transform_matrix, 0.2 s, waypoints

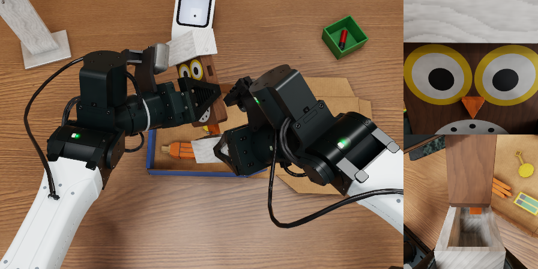R 244 18 229, 20 57 -79, 43 -78 -46, 40. L 331 64 241, 43 -78 -46, -20 -58 79, 77. Camera 35 39 905, 32 3 -95, -1 -100 -4
right matrix: 0.881 0.428 0.202 0.244 0.247 -0.780 0.574 0.018 0.403 -0.456 -0.793 0.229; gripper: 0.040
left matrix: 0.880 -0.200 0.430 0.331 0.250 -0.576 -0.779 0.064 0.403 0.793 -0.457 0.241; gripper: 0.077

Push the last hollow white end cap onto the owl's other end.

right matrix: 0.882 0.428 0.196 0.246 0.250 -0.779 0.575 0.018 0.399 -0.458 -0.794 0.229; gripper: 0.030
left matrix: 0.883 -0.201 0.425 0.331 0.241 -0.581 -0.777 0.064 0.403 0.788 -0.465 0.242; gripper: 0.056
